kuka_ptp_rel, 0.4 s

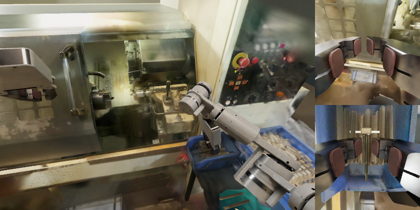R joints 157 -100 37 53 30 -115 -58, 593 -316 81, 7 -31 -95, -98 -18 -1, 30. L joints -42 60 148 103 -92 -137 94, 507 409 504, 63 30 -72, 35 -93 -8, 24. Torso joints 324. Base. Camera 58 1 806, 80 0 -60, 0 -100 0

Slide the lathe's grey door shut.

R: PTP_REL {A1 0.21, A2 -0.19, A3 0.16, A4 0.00, A5 0.07, A6 -0.46, A7 0.00}
R: GRIP(32.0)
L: PTP_REL {A1 4.09, A2 -1.73, A3 -1.08, A4 1.14, A5 4.56, A6 0.18, A7 3.23}
L: GRIP(19.6)
